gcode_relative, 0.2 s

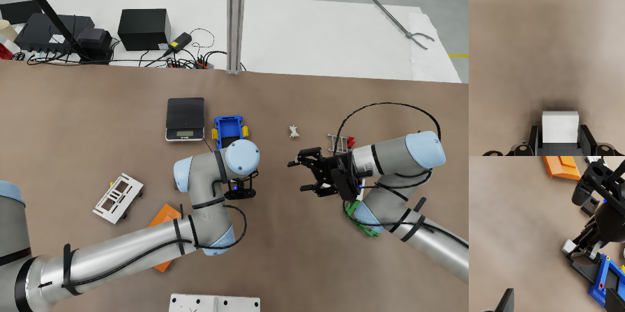R 447 -222 141, 1 71 -71, 65 53 54, 88. L 487 -44 15, 17 2 -99, -15 99 0, 44. Camera 255 -28 725, 40 -1 -92, 4 -100 3

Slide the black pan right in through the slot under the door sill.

T2 G91 G1 X-4.8 Y-0.6 Z-0.3 A0.0 B0.0 C0.0 S44.2
